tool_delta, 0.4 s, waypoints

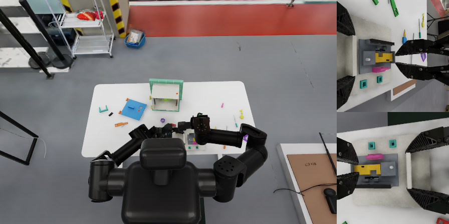R 195 1196 475, 12 99 0, 0 0 100, 15. L 102 1243 482, 86 50 1, 1 0 -100, 70. Camera 1256, -1 87 49, 100 1 0

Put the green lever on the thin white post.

R484574493491528542516 L500500500500500500459
